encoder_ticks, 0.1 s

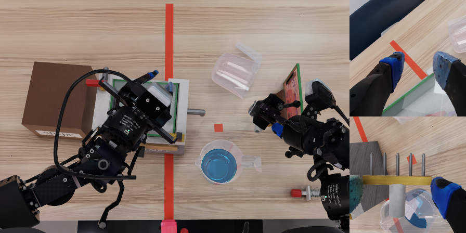R joints -11 37 5 106 74 -28 -57, 272 -190 144, 47 36 -80, -37 -75 -55, 62. L joints -22 -38 64 110 -13 25 22, 323 8 219, 83 -48 -30, -56 -74 -36, 28. Camera 44 -13 896, 29 0 -96, -1 -100 0
1918,2468,2101,3249,2886,1732,1396,62,1798,1617,2777,3299,1896,2329,2299,28

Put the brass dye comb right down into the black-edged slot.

2008,2409,2100,3207,2873,1730,1357,51,1825,1627,2774,3269,1910,2358,2239,30
